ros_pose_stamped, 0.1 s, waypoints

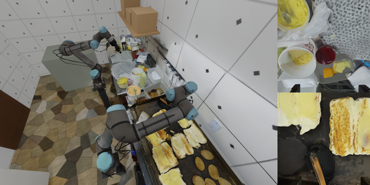R 656 -267 426, -4 30 -95, -98 -18 -1, 87. L 380 569 505, 49 0 -87, 1 100 1, 88. Camera 203 -687 1232, 20 59 -78, 95 -32 0
right_pose: {position: {x: 0.6562, y: -0.2666, z: 0.4259}, orientation: {x: -0.760, y: 0.631, z: 0.114, w: 0.103}}
right_gripper: {position: 0.0874}
left_pose: {position: {x: 0.3800, y: 0.5686, z: 0.5046}, orientation: {x: 0.007, y: 0.967, z: 0.002, w: 0.254}}
left_gripper: {position: 0.0876}

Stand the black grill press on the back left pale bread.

right_pose: {position: {x: 0.6667, y: -0.1769, z: 0.3751}, orientation: {x: -0.839, y: 0.522, z: 0.133, w: 0.080}}
